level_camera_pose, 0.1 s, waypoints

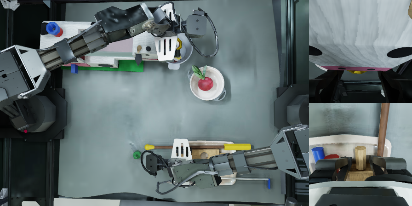R 67 844 -161, 12 99 1, 0 -1 100, 30. L 33 713 209, 39 92 -2, 1 1 100, 61. Camera 859, -5 100 3, 100 5 0
R517711210512599501500499600030 L508678302539592498501501600061

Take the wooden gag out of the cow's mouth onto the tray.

R517711209511599500501500600031 L509677302541591498501502600062
